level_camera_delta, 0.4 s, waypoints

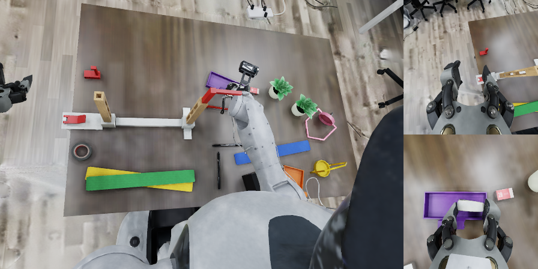R 378 839 443, 20 69 69, 96 0 -28, 59. L -300 605 275, 10 56 82, 99 0 -12, 47. Camera 875, 25 94 25, 97 -26 0

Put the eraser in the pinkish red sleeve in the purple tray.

R500500500500500500521 L501501500500500500501
